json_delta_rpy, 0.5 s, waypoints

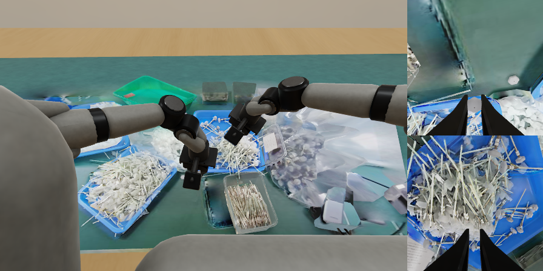R 542 -54 143, 22 19 -96, 53 80 28, 11. L 423 74 86, 0 -1 -100, 17 99 -1, 13. Base. Camera 64 61 621, 70 0 -72, 0 -100 0

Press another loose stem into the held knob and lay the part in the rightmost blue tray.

{"right": {"position": {"x": -107.8, "y": -54.2, "z": 0.6}, "rotation": {"roll": -9.4, "pitch": 7.4, "yaw": 26.4}, "grip": 0.14}, "left": {"position": {"x": -5.7, "y": -8.5, "z": 50.5}, "rotation": {"roll": -7.6, "pitch": 22.4, "yaw": 19.7}, "grip": 0.09}}
